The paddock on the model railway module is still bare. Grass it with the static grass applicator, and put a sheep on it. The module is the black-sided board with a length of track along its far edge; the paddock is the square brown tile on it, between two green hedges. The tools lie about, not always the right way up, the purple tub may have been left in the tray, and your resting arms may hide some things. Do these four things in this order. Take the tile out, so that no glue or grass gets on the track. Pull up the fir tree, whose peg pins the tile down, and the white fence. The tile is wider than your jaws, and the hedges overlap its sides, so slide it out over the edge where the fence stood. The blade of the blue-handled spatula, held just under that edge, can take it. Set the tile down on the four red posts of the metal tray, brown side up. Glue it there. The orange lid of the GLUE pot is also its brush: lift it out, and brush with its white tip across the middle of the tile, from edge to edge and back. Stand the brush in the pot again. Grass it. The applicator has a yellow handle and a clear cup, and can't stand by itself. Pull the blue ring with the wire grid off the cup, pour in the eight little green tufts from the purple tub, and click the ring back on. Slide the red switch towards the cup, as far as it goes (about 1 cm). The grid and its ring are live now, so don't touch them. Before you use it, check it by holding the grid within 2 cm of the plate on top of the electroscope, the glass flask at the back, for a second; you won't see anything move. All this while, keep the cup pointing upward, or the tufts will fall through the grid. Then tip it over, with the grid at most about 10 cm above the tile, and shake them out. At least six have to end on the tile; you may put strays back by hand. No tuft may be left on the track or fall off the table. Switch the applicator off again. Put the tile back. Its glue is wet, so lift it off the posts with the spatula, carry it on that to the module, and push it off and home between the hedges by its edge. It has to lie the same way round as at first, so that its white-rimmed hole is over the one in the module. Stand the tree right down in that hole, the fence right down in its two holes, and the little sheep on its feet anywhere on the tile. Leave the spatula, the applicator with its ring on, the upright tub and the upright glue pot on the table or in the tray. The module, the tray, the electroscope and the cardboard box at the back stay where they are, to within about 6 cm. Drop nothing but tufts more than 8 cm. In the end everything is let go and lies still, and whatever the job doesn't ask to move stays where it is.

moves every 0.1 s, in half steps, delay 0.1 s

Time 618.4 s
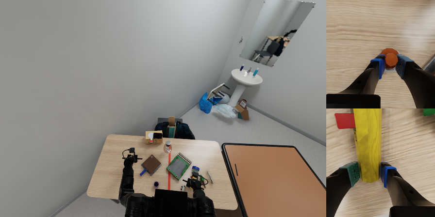C546 R564797315504599511592500461030e564737255 L440782369501586552600501497017e448730289

L492494494
L488480505
L487480507
L486478511505498503490
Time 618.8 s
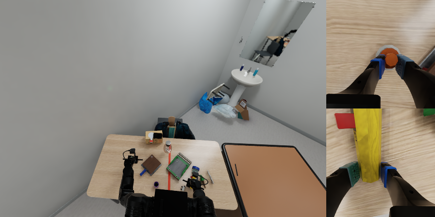C546 R564797315504599511592500461030e564737255 L441783367503588548600499496017e448730288

L486482511505498503490
L486482511507496504490
L486484511508496502490
L486484511506498501490
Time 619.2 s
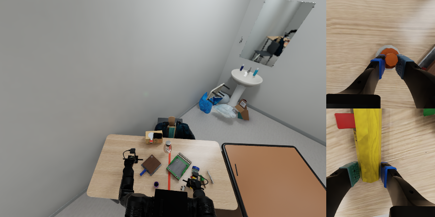C546 R564797315504599511592500461030e564737255 L442783367503588548600499496017e448730288

L484486510505498503490
L483484512505496503490
L487488507
L493492505
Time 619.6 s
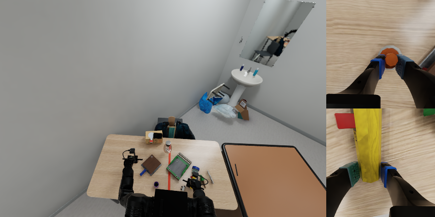C546 R564797315504599511592500461030e564737255 L441782367502588548600499497017e448730288

L496494504
L498496504
L498496504
hold
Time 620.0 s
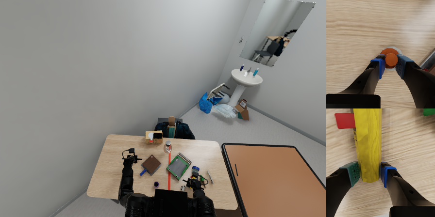C546 R564797315504599511592500461030e564737255 L440782368502587549600500498017e447730288

hold
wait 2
L504502497
L506504496
L509504496501502498490
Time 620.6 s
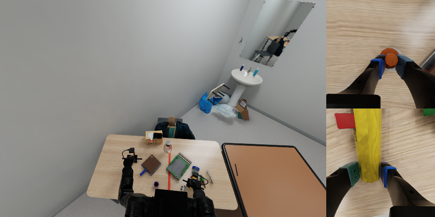C546 R564797315504599511592500461030e564737255 L440781368501587550600500498017e447730288

L512506495
L509512491
L507516490497502501490
L507516490
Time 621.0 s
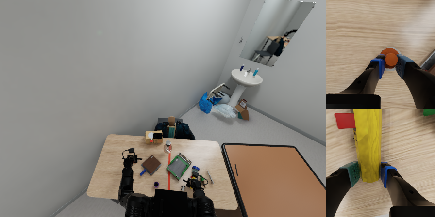C546 R564797315504599511592500461030e564737255 L440781368501586550600500498017e447730288

L510510498
L509510500500502500490
L509510500
L510508498
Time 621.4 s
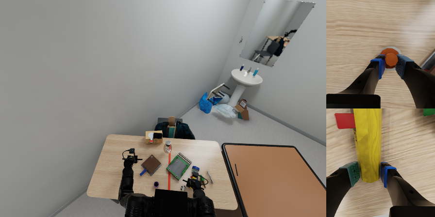C546 R564797315504599511592500461030e564737255 L440782368501586551600500498017e448731287

L508508497
L508508497
L508506497
L507504499
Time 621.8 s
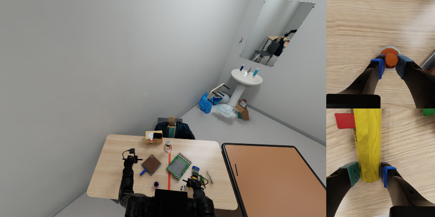C546 R564797315504599511592500461030e564737255 L441783367501586550600500497017e448731287

L505504498
L503502499
hold
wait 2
L500500500500502500540
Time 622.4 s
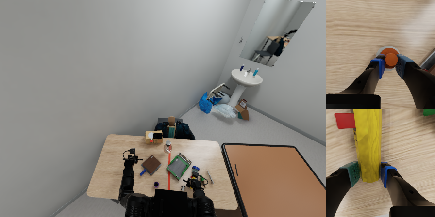C546 R564797315504599511592500461030e564737255 L441783367501587550600500497017e448731288

L500500500500500500540
L500500500500500500540
L500500500500500500540
L500500500500500500527
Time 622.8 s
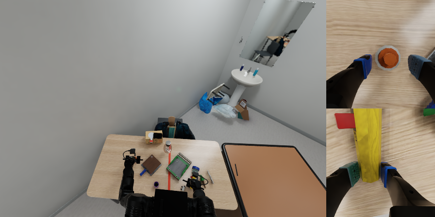C546 R564797315504599511592500461030e564737255 L441783367502587550600500497070e448731288

L500500500500500500514
hold
hold
hold
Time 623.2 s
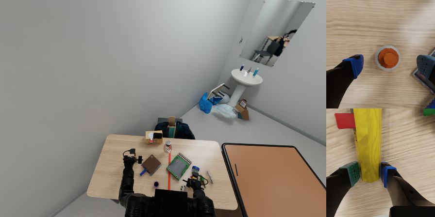C546 R564797315504599511592500461030e565737255 L441783367502587550600500497083e448731287

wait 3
R503486499 L497488492
R505474498 L493476483500498500500
R504458502503498499490 L497460474499498497500
R502450505504498497490 L500452469498500499500
R494450513511490496490 L523446471498508495500
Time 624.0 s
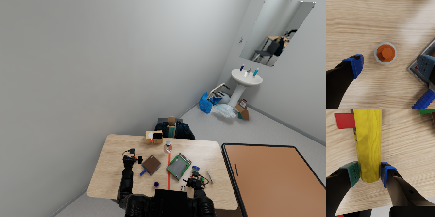C546 R563792314503599510593501462030e566737254 L442778365503587550600498497083e446731284

R487454518515484496490e496500491 L542448474496512489500
R484466519516482495490e491500491 L555454483496512487500
R482478522518484496490 L562462493498514486500
R481482524520484496490 L566466497498514486500
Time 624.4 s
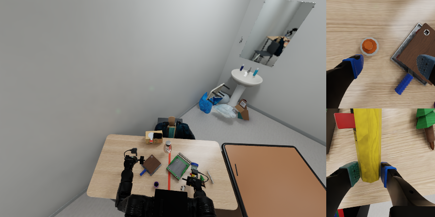C546 R562784318505598519596501471030e566737253 L451768360513587547599491490083e445731281

R485490513512488499490 L546478498498510490500
R486488515513486497490 L548474502499510488500
R483486521515484496490 L559472498496512485500
R479484523520480496490 L572464500497514483500
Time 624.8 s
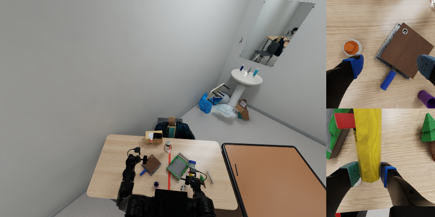C546 R558781322504595530598502482030e566736252 L462763359525587543596481481083e447732283

R480484521520480496490 L572464500497514483500
R479484521518480496490 L572462498497516483500
R480484521518482496490 L571464497497516483500
R479484523518482496490 L570462499497514483500
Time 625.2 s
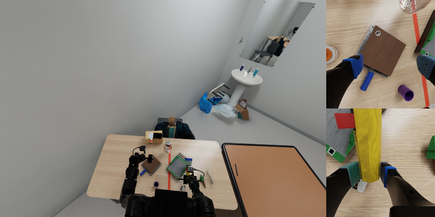C546 R554779326501591542600502494030e566736251 L476757359539584537591470473083e450732286

R480484521518480496490 L572462498496514482500e502490528
R479482521520480496490 L572462500497516483500e497486528
R481484524520480496490 L564466498498516486500
R479490525520480496490 L563464500496514485500
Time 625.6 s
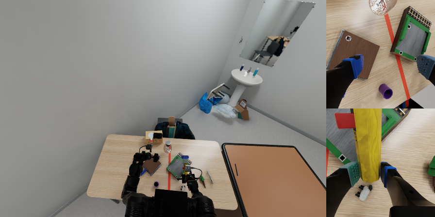C546 R550776330497585553600499507030e567736251 L490750358552580530584458465083e452731291

R481492524518482496490 L566466497495514484500
R479496523519480494490 L571466497495514484500e509486531
R478496527522478496490 L571466497496514482500e504482531
R481498524518482496490 L549472500497512487500
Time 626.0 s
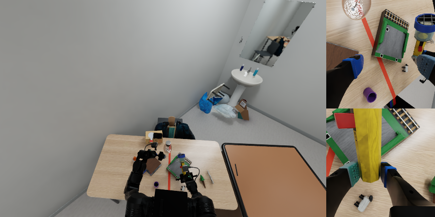C546 R546776334492578562598494520030e568735251 L505744356564574519574447458083e455730296

R480500526521480495490 L537478503498508490500
R472500533525474495490 L540478500498508490500
R470504532525472495490 L528486498498506495500e497488514
R471504535527472496490 L512492499e484486510
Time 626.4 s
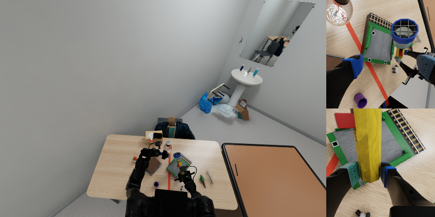C546 R542777339484569571593487534030e570735253 L512740356570570515568441455083e456728299

R472502533527474496490 L494500504
R474502530523476494490 L491500504
R479500523518482496490 L496500503
R483498521514486498490
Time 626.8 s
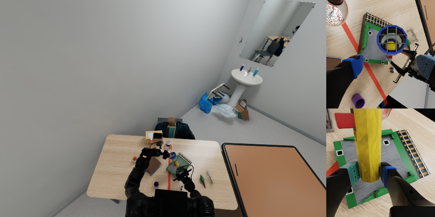C546 R537778343475559577587479545030e570736257 L511740356569570515568442455083e455727301

R485496517512488499490
R485496517512490499490
R486494515512490499490 Le488494501
R489494513509492500490 Le488494501
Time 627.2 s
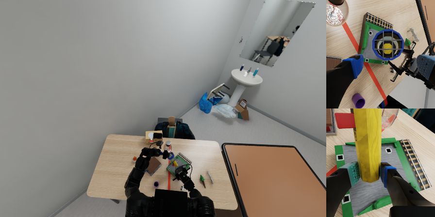C546 R535778346470553579583474550030e571736260 L511740356570570515568442455083e455726301

R487494513509490500490
R486496515512490499490
R489496513509492500490
R494494508504496500490
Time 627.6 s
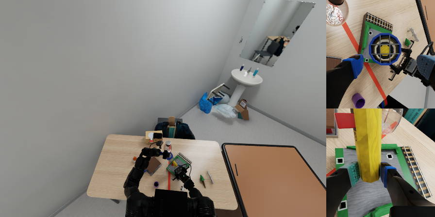C546 R533779348466550580580471553030e571736261 L511740356569571515568442455083e454726301

R495492506
R496492504
R496492504
R496492504
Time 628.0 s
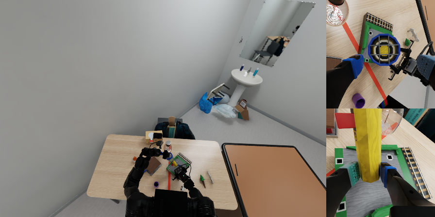C546 R533779348466550580579470553030e571736262 L511740356569571515569442455083e454726301

R496494503
R496496503
hold
hold
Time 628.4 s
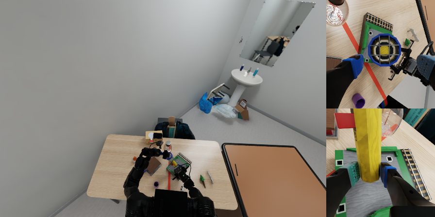C546 R533778349465549580579470553030e571736262 L511740356569571515569442455083e454726301

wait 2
L504516500499498497500
L510530503
L508528497
L514524494496500500500
L516522499
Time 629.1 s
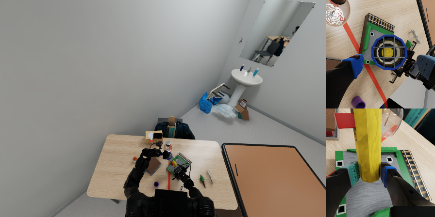C546 R533778349465549580579470553030e571736262 L512744358570570517569442457083e455727300

L520524496
L517522497
L513516496496500498500
L513514497
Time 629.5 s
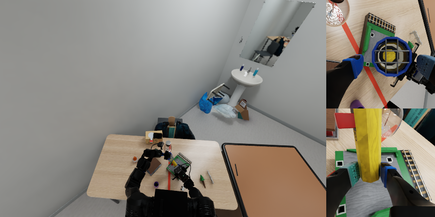C546 R533778349465549580579470553030e571736262 L514747358570570516569441458083e456727300

L514512498
L517514497
L514512498
L511508496
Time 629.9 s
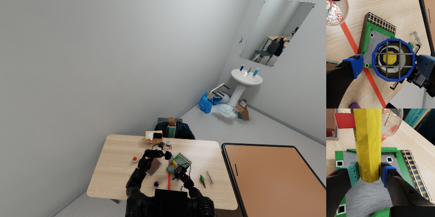C546 R533778349465549580579470553030e571736262 L516749358570570516569440459083e457728300

L506504496
L506502496
L506502496
L504502496
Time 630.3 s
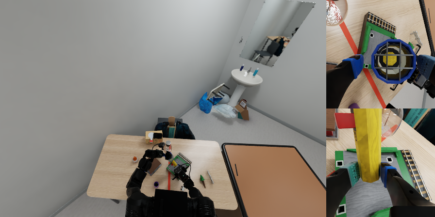C546 R533778349465549580579470553030e571736262 L516749358570570516569440459083e458728300

L504502497
hold
hold
hold
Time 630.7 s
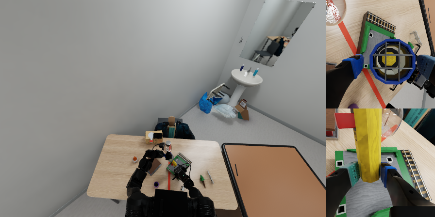C546 R533778349465549580579470553030e571736262 L517750358570570515569440459083e458728300

hold
L500500500500500500460
L500500500500500500460
L500500500500500500460
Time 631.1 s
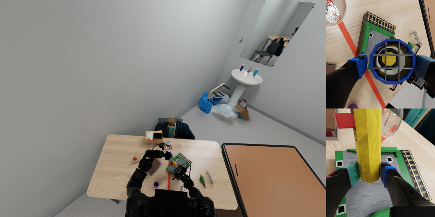C546 R533778349465549580579470553030e571736262 L517750358570570515569440459061e458728300

L498500499500500500460
L498500499500500500460
L498500499500500500460
hold
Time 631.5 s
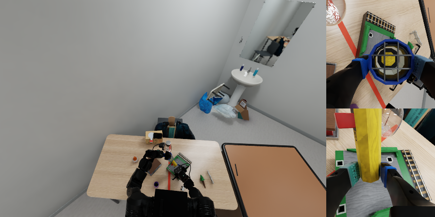C546 R533778349465549580579470553030e570736262 L517750358570570515569440459061e458728300

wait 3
L494490504
L488480510
L480472513
L476464517
R505506498 L461470512509500504490
R505504498 L448480501512502508490
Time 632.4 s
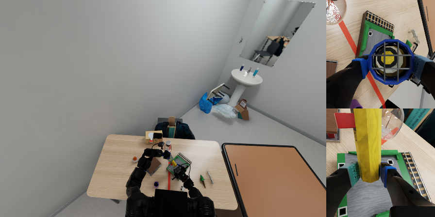C546 R532778349464548580579470554030e570737262 L514746358570570514568440458061e456727301

L437498484513506513490
L428512473514508516490
L436516472510506516490
L438520471510506516490
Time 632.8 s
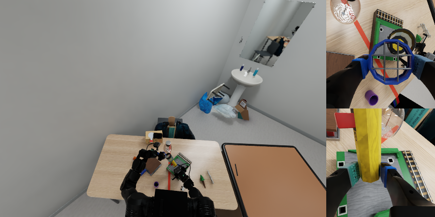C546 R532778349464549580579470554030e570737262 L503746356565574518571450450061e448726297

L437522469514508516490
L430526465515508519490
L452518476509504513490
L458524472508502511490
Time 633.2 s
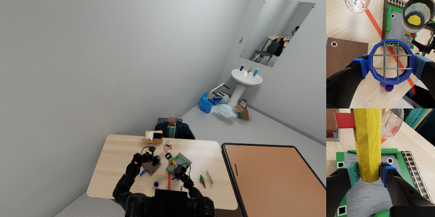C546 R532778349464549580579470553030e570737262 L490750349557580521573463442061e439724287

L457528465511504510490
L445540454508506515490
L462528470504504511490
L467530468503504508490
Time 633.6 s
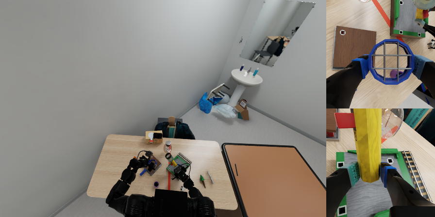C546 R532778349464549580579470553030e570737262 L483756343552582524573471438061e433722279

L468536462507504508490
L459550448505504512490
L471536461501504507490
L471536461501504507490
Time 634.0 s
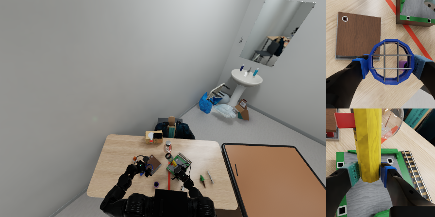C546 R532778349464549580579470553030e570737262 L477763335549583526572477435061e429719271

L466538461507504508490
L460550446504506511490
L474536458500504509490
L472536462501502507490
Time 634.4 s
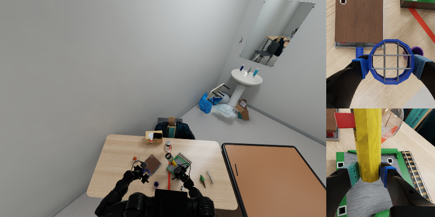C546 R532778349464549580579470553030e570737262 L471770328546584528571484432061e426715265

L466540461505502507490
L459550448502504510490
L469540460498502508490
L472538462501502507490
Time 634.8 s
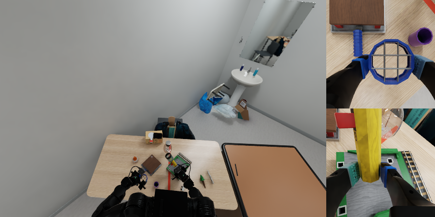C546 R532778349464549580579470553030e570737262 L466777322543585531571490430061e425712260

L471542459506504505490
L468552448501504507490
L479538461
L487534473501500503490
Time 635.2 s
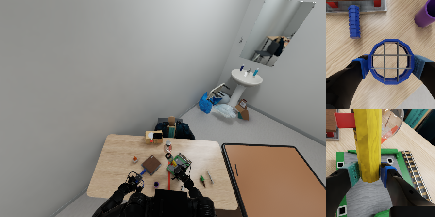C546 R532778349464549580579470553030e570737262 L460785314539586532569495428061e425711257

L487534482505502503490
L486536479
L489528486502500501490
L495522493
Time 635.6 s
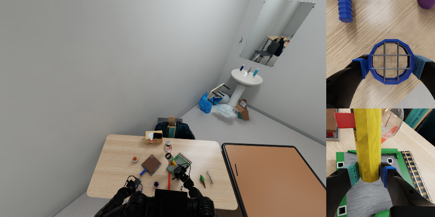C546 R532778349464549580579470553030e570737262 L457791310538586533568498427061e427712255

L498518499
L500516504
L502514505
L502514505
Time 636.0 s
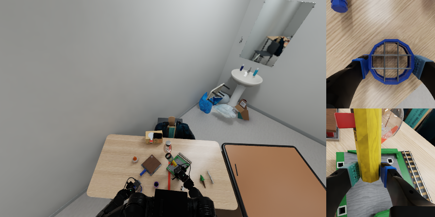C546 R532778349464549580579470553030e570737262 L456795309538587533568498427061e428714255

L502506505
L502506505
L504508506
L504508506
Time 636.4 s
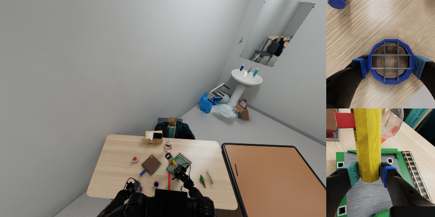C546 R532778349465549580579470553030e570737262 L456797309538587533568498427061e429715255

L504502506
L503498508
L504498506
L504498506
L504498506
